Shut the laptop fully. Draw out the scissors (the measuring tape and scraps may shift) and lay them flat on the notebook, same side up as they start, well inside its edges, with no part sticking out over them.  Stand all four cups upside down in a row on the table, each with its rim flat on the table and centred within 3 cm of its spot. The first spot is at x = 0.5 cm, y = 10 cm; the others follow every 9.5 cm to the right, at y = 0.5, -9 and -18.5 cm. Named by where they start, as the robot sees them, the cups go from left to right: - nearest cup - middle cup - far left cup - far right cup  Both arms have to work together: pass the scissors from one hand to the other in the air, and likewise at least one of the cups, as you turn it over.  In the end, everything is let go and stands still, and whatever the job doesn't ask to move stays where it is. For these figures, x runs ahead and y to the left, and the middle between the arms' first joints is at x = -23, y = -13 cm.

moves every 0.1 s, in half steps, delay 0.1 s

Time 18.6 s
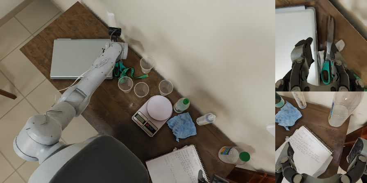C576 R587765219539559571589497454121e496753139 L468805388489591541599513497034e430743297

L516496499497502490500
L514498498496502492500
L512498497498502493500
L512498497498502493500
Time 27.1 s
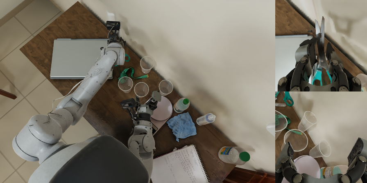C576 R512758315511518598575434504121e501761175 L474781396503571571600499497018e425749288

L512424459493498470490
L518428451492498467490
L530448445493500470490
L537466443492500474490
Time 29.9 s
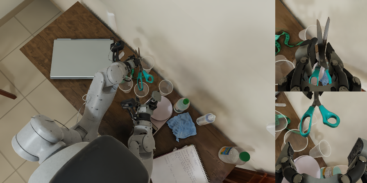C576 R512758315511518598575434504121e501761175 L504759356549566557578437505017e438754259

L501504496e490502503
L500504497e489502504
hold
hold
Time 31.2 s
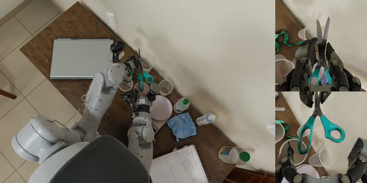C576 R511759325509517598574433505121e501760184 L504759355550566557577437506017e437754258

R498498516
R498498513
R498498513
R499498514502500501500
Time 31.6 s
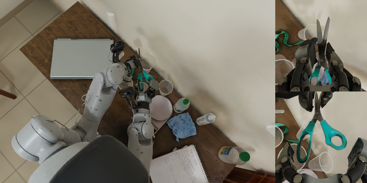C576 R510759329509516598574433505121e502759188 L504759355550566557577437506017e437754258

R499498514
R499498514e516498512
R500498510e520498507
R501500506501498498460
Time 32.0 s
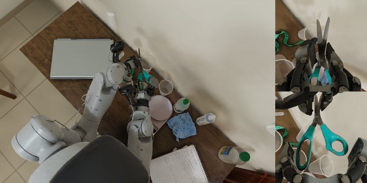C576 R510758332508515598574433504121e503758191 L504759355550566557577437506017e437754259

R502504504501498498460
R502502501500500500460
R497502500499500502460 L505500496
R496504499499500502460 L505500496
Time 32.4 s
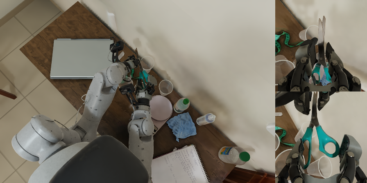C576 R510758333509515599574433504073e505758192 L504759355549566557577437506013e437754259

R496502499500500500460 L500500500500500500490
R498504499500500500460
R500502500500500500464
R501500498500500500479
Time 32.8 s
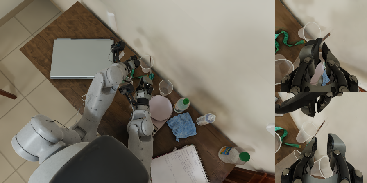C576 R510758333508515599574433504014e504758192 L504759355550566556577437505000e437754258

hold
hold
hold
hold
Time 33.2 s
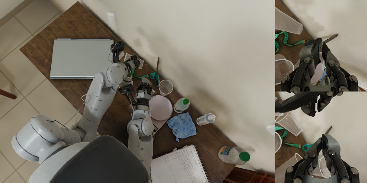C576 R510758333508515599574433504000e504758191 L504759355550566556577437505000e437754258

hold
hold
R502500494
R504500488
R510500473500500503500
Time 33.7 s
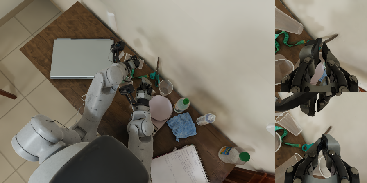C576 R510758332508515599574433504000e505758190 L504759355550566556577437505000e437754258

R514500461499498504500
R518500449498496513540
R521498441497496520540 L501502498502502501500
R523496438497496528540 L504508495506510502540
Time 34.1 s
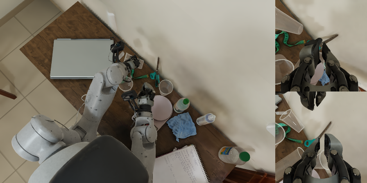C576 R512757324504516599578438506019e505760183 L504759355550566556577437505000e437754258

R522498437497492535540 L504516491508516503540
R521500438497492538540 L503528482511522506540
R522502437497492538540 L505534479515528506540
R517502436496492536540 L508540479517534507538e436510500
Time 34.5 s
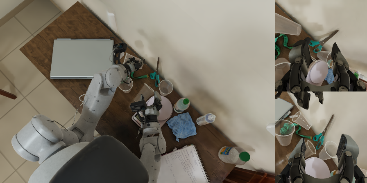C576 R515757312494517598591460513077e503761173 L506762353556562554578438490048e433755257

R519502437496494536537 L511542481517534507525e437508508
R515502439496494536523 L513544485518534509509
R515504439496492536509 L519542487517534507500
R515504442497492535500 L520540493517532507500
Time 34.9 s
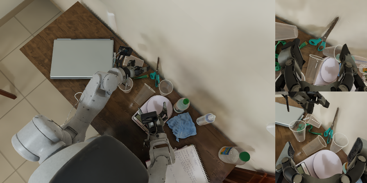C576 R517757300482517597597487520120e501761165 L509768349567558547574445463079e423756259

R516504445496494532500 L522536497515532506500
R514504451497494528500e513496462 L522534497512528507500
R512504454497494525500e523494462 L520528500512524507500
R511506458496494522500 L518522499512522504500
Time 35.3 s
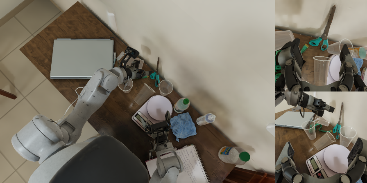C576 R519756289473513595596510526121e500760159 L514775349573556538566453442079e418756263

R509504464496496519500 L514518501510518503500
R507504478496498512500 L510514500505512504500
R506504482498498509500e524494478 L508510499503508502500
R503502482500496510500e528494476 L508508499504508501500
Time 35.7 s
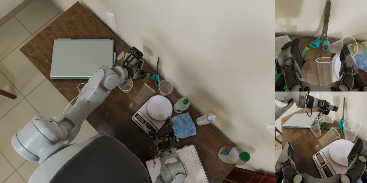C576 R521757283469511595593522528121e503759154 L517778349576555533560458432079e417756267

R502504484498496509500 L506508499504508501500
R502504487497498508500 L503506500
R504504488498498506500 L503504500
R504502488498498506500 L504504498502504501500
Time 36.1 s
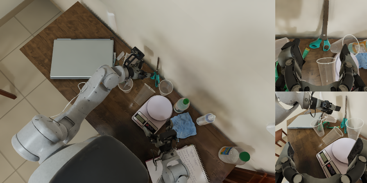C576 R521757281467509594591527530121e506758151 L518779349577555532558460429079e417756269

R503502492e518494486 L504502498
R503504492499500504500e519494484
R500502490499498504500
R500502493
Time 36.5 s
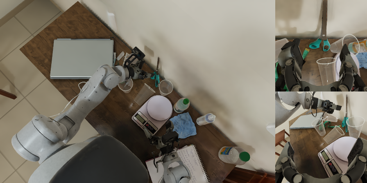C576 R522757279465508593590531531121e509757148 L518779349577555531557461428079e417755269

R500504497
hold
hold
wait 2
R501504496500500507500 L504504501500500500465
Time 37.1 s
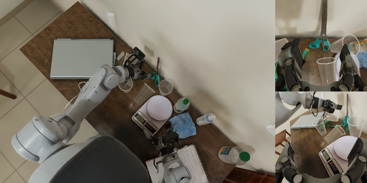C576 R521757278465508593590532531121e509757147 L518779348577555531557461428079e417755269

R499508492499498512500 L506506502502500501465
R493522482497494518500 L515510503505502504476
R491528476498492523500 L522512507506502505494
R489538467495492531500 L530518507506502505500
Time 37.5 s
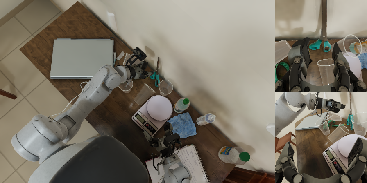C576 R520759276461505592585541533121e510756146 L520781349577556532557463427045e418755270

R487540463494490535500e524486471 L533520509508502503500
R486542462494490535500e530486473 L534522508506502505500
R484544464495490534500 L534520508505502504500
R487540468495490531500 L530518510
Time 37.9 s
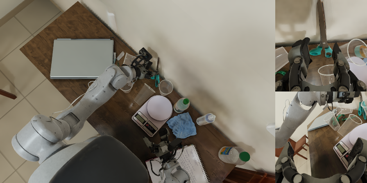C576 R518765269455496589570561537121e513754141 L526785351575556534557469424045e421755273

R487536471495490531500 L526518509
R487530473495492526500 L520514507
R489528477496492522500 L515508503
R491524481497494520500e524494495 L509504502500500500487
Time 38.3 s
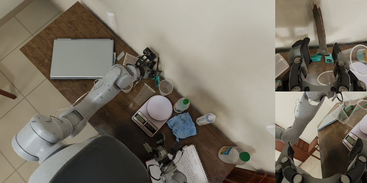C576 R515772263452489587553575539121e516753139 L531788353575556534557469424045e425754275

R493522482497494518500 L506502499500500500487
R493518485498494513500 L503500500500500500488
R496514489497496510500 L501500498500500500494
R498510493500498507500 L501500498500500500494
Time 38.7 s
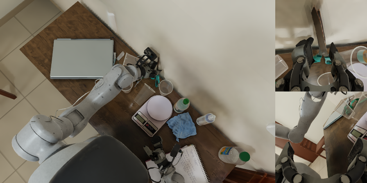C576 R514775260450484585542582540121e519752139 L531788353575556534557469424030e426754276

R498506493501498506500
R500504497 L501500498500500500495
hold
L500500500500500500494
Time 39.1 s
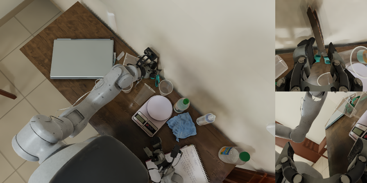C576 R513777259450483585539583540121e520752139 L531788353575556534557469424026e426754276

L500500500500500500494
L500500500500500500505
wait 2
L500500500500500500490
hold
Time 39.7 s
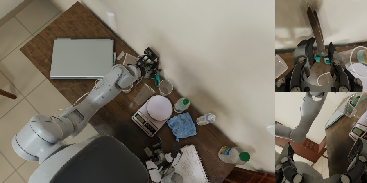C576 R513777259450482585539583540121e520752139 L531788353575556534557470424025e426754276

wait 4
L497498500
L493490500
L489482502
L479468505
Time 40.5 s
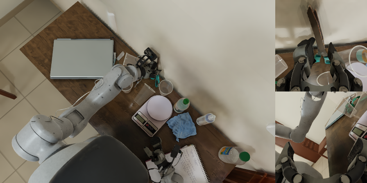C576 R513777259450482585539583540121e520752139 L531787353576556533557469423025e425754275

L472456507
L469440505
L469432505
L481454506
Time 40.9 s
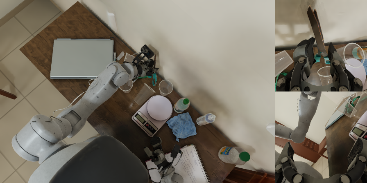C576 R514777259450482585539583540121e520752139 L526778353575557533557469424025e423754275

L480454503
L475444497
L479448502
L481458499
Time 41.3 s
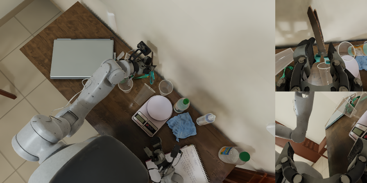C576 R513777259450482585539583540121e520752139 L523768352575557533557469424025e421754276

L483462493
L485458494
L486466495
L488474496
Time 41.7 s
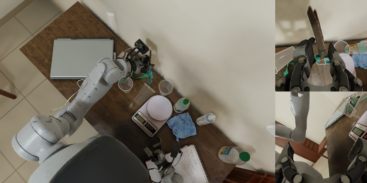C576 R513777259450482585539583540121e520752139 L520761351575556533557469424025e420754276

L490478497
L491482498
L493486500
L494488498
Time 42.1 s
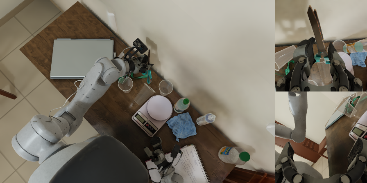C576 R513777259450482585539583540121e520752139 L518757350575556533557469424025e420754277

L494488498
L494490501
L494490501
L494490501
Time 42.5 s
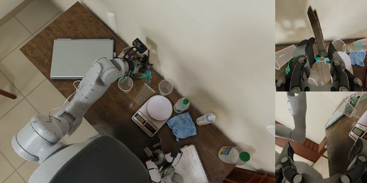C576 R513777259450482585539583540121e520752139 L518755349575556533557469424025e419754277

L497492500
L496496502e488498509
L498496503e488498509
hold
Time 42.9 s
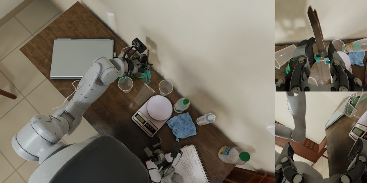C576 R513777259450482585539583540121e520752139 L517754349575556534557469424025e419754277

hold
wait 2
L497496490498502496490
L496494482495506494490
L489492464492510487490
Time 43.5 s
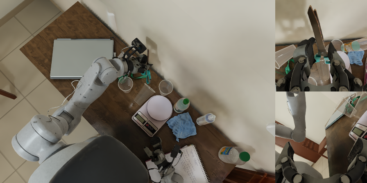C576 R513777259450482585539583540121e520752139 L517753348577555532555468423025e417754277

L487490451489512482490
L481490439484516478490
L480486433482518477490e461504462
L482492457487510483490e466502475
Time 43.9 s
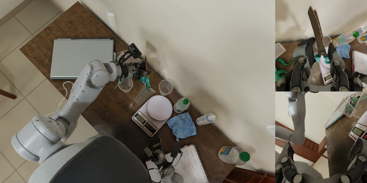C576 R513777259450482585539583540121e520752139 L515750336587546518541454421025e413755271

L484496454489512484490
L485492439485516479490
L488498456487512483490
L490506456487512483490
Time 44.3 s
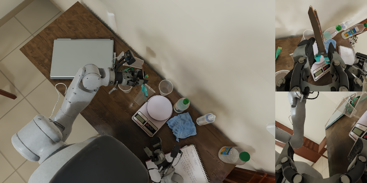C576 R513777259450482585539583540121e520752139 L513748326593536506527443422025e408755265

L491510441484516478490
L493524432481518476490
L496530438481516479490
L499534440481516479490
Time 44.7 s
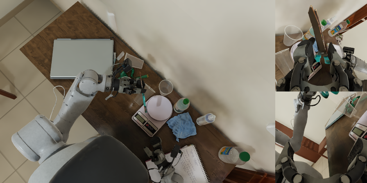C576 R513777259450482585539583540121e520752139 L512749313598519490506432427025e405755256

L502532440483516480490
L502532447483514483490
L502526450485514484490
L502524454486514485490
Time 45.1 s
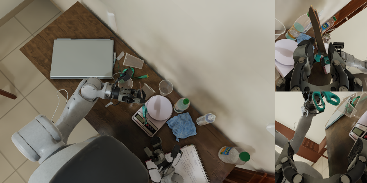C576 R513777259450482585539583540121e520752139 L512754301598503478488425435025e404755251

L500524456486512485490
L502522460488510486490
L502520464490510490490
L501512478493506492490
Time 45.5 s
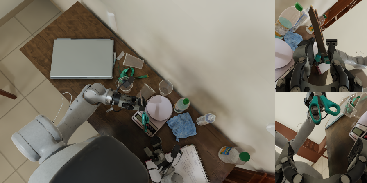C576 R513777259450482585539583540121e520752139 L513757293595491470474423442025e404754249

L500510483495504494490
L500510483495504494490
L501510481494504495490
L501508486495504496490
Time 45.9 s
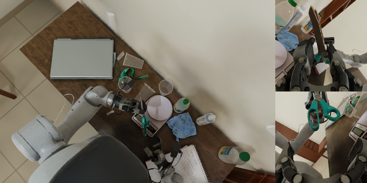C576 R513777259450482585539583540121e520752139 L513759289593485468469422446025e404754249

L501506486498504496490e495500506
L501506488497504498490
L500506493
L500506493497502498490
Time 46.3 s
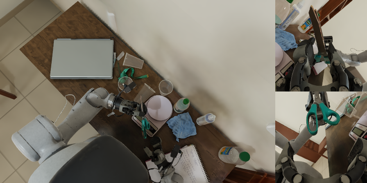C576 R513777259450482585539583540121e520752139 L513760286592482466466422448025e403754250

L500504490498502496490
L500504493
L501502496
hold
